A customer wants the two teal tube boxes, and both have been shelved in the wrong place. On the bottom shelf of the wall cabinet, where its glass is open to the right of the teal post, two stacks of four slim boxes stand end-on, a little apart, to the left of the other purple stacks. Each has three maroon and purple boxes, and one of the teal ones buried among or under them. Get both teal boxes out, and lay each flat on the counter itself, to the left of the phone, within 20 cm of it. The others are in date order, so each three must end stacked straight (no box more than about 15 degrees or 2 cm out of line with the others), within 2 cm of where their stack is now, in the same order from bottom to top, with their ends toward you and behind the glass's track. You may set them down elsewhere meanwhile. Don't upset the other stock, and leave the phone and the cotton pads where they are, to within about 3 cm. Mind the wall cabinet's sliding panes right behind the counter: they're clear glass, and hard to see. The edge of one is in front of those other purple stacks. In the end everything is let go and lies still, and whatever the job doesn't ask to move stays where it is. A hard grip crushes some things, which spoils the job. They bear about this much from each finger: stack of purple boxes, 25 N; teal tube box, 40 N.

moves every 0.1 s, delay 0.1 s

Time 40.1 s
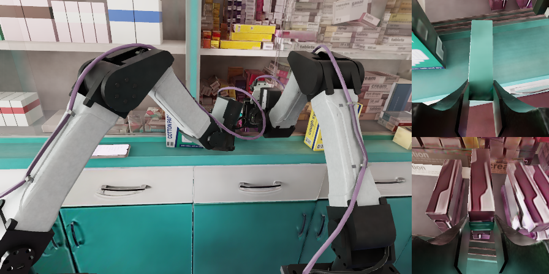C526 R541586469483512598598500518029 L516593430511535593599501488027

R500466501505500501500 L495487483
R500466501505500501500 L494484487
R500466501505500501500 L494481488
R500466501506500501500 L494480488
R500467502506500501500 L494481487
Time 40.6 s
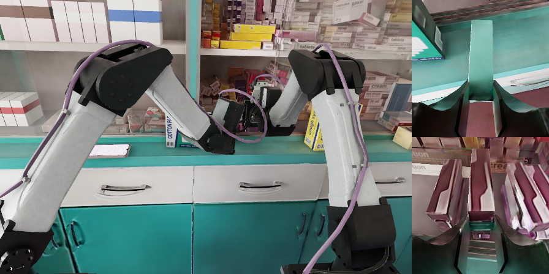C526 R541585469483513598598500518029 L516594426511537592599503487027

R500467502506500501500 L495482489
R500466502506500501500 L496483491
R500468502506500501500 L495483493501497499500
R500474502506500501500 L495483494500497499500
R500486502503500501500 L495483494
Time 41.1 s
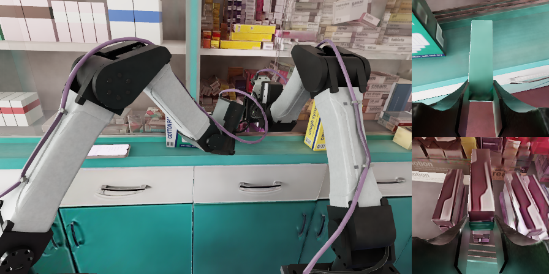C526 R541578469483509598598500518029 L516594425511537592599503487027

R500497501 L495483494
L497484495
L498491497
L498500498
L498506498
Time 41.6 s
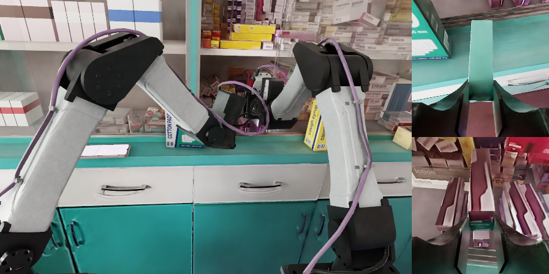C526 R541577469482508598598500518029 L515588424510536593599501489027

L498506499
L499504500
L500502500
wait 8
R501501496 L499499495
R502502492 L497497489
